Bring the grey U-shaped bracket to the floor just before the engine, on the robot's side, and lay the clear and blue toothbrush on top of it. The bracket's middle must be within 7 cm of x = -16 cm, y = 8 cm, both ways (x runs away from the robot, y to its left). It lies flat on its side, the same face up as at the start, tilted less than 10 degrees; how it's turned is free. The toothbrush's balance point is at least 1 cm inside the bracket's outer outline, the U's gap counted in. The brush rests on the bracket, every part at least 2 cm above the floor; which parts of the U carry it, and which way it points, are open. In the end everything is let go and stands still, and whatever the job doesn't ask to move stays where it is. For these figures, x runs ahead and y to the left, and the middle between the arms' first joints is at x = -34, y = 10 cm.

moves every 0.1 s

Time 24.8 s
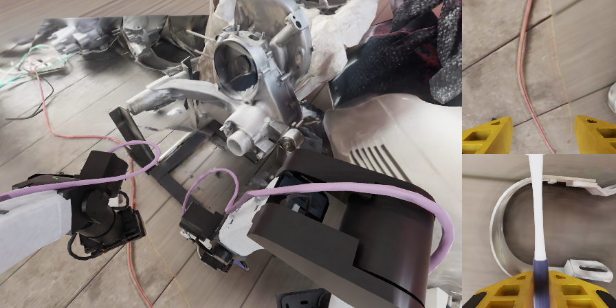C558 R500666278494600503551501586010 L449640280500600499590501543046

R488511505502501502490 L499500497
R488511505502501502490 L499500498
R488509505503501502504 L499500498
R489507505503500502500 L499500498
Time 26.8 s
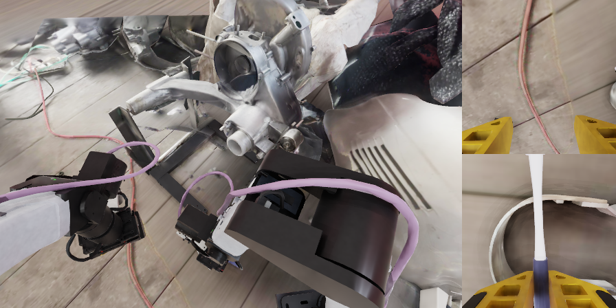C558 R497670279492600504552501586010 L448640280500600499591501541047

hold
R499501501501500500490
R499500501501500500524
R499500501501500500525
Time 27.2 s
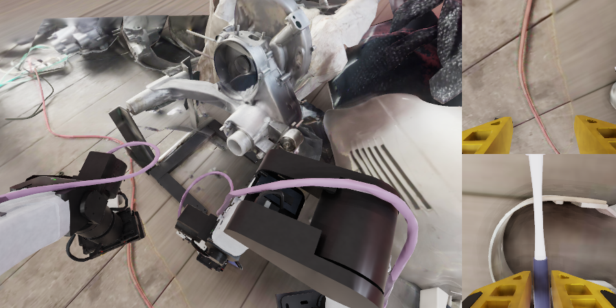C558 R497670279492600504552500586023 L448640280500600499591501541047

R499500501501500500519
hold
hold
hold
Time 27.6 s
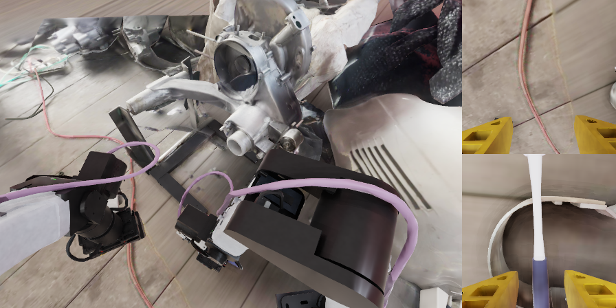C558 R497670279492600505551500586033 L448640280500600499591501541047

R501493499
R503487498
R506472497
R509459495
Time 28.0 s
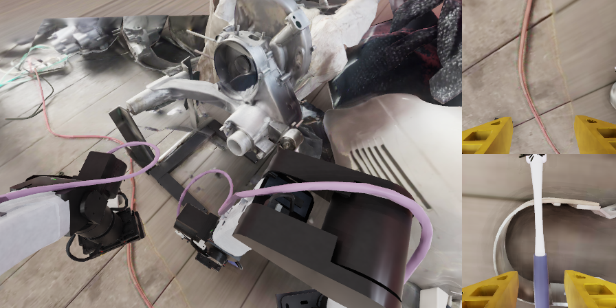C558 R496666279491599506551500586033 L448640280500600499591501541047

R513452493
R519454490
R522466487497501495500
R523475487496501494500
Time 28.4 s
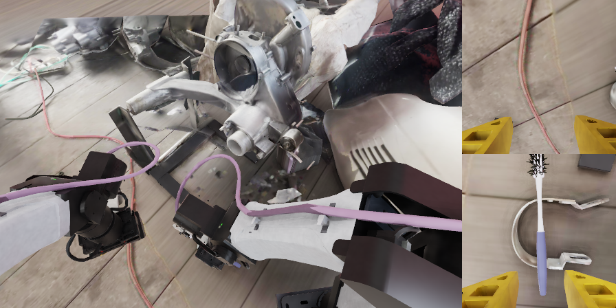C558 R497651279488599508552500586033 L448640280500600499591501541047

R519487489496501495500
R513492493497500496500
R509496495
R505496497
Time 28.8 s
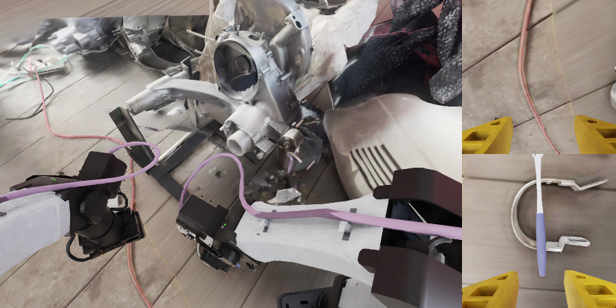C558 R500650277492600505552500586033 L448640280500600499591501541047

R503496498
R502496499
R502496499
R502496499
R502495499
R502496499
R502496499
R501496499
R501495499
R501495499
R501496499
R501495499
R501495499
R501495499
R501496499
R501495499
R501496500
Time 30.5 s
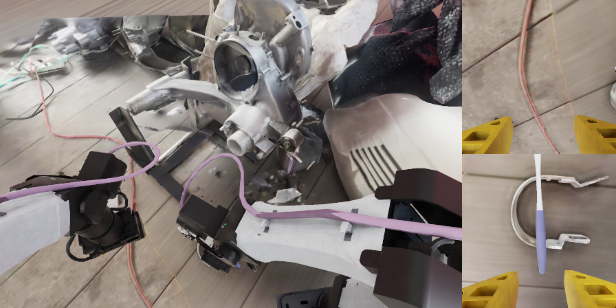C558 R501650277492600505552500586033 L448640280500600499591501541047

R501496499
R501497500
R501497500
